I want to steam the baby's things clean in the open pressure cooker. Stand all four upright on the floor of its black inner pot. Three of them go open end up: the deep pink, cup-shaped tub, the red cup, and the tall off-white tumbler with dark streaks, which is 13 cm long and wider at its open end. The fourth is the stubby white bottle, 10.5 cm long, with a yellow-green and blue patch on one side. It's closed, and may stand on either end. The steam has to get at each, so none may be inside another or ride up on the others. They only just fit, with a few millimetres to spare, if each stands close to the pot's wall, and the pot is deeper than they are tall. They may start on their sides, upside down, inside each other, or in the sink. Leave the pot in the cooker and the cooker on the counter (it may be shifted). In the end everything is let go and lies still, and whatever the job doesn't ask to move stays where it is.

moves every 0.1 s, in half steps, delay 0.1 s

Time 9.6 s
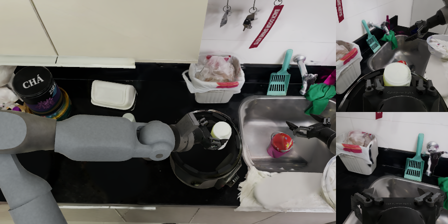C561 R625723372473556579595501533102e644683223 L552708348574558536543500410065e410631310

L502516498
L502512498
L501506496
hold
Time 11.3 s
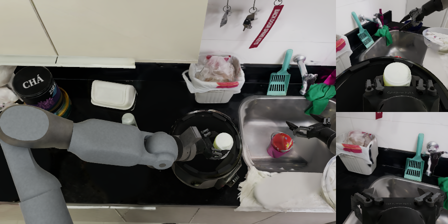C561 R625723372473556579595501533102e644683223 L556723344576557532539500408065e416638316

L496528515500506500490
L501526506502508500490
L499532504500506502490
L499520504498504500490
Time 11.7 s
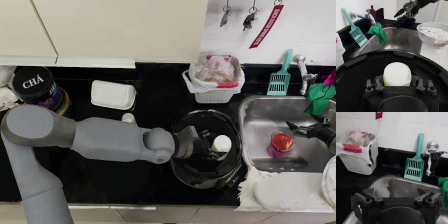C561 R625723372473556579595501533102e644683223 L556731345578557524529501404065e416642318

L499516506
L499514508
L499516504
L498516502
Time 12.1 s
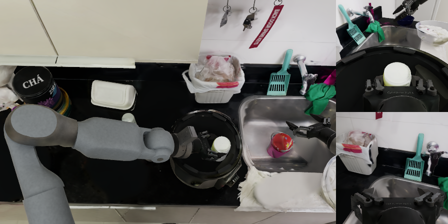C561 R625723372473556579595501533102e644683223 L556734345579557523528500404065e417644319

L499518504
L499514504
L499506504
L499502504
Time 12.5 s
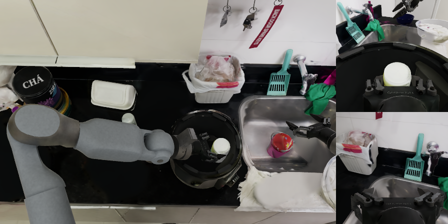C561 R625723372473556579595501533102e644683223 L557737345579557522528500404065e418645320

L499500504
L499500504
L499500504
L499500504
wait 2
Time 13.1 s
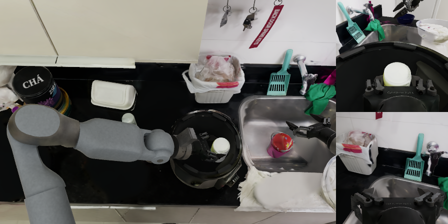C561 R625723372473556579595501533102e644683223 L556737345579557523528500404065e418645320

hold
hold
L500500500500500500514
L500500500500500500511
L500500500500500500508
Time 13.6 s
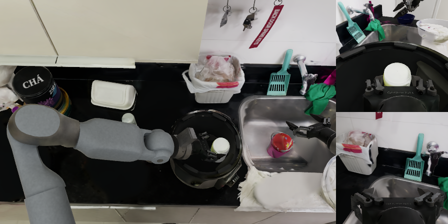C561 R625723372473556579595501533102e644683223 L556737345579557523528500404066e418645320

hold
hold
hold
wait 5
R506530497493492491460 L491478497
